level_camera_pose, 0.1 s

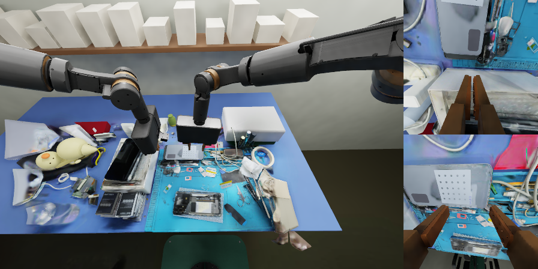R -30 466 288, -11 99 -4, 99 11 -2, 46. L -182 451 283, -1 100 -5, 6 -5 -100, 2. Base. Camera 539, -1 80 60, 100 2 0
R492617322489599496599511498046 L454613321499600495506495400002 B500500500

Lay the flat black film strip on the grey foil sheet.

R492617322489599496599511498045 L451601315500600497518497402002
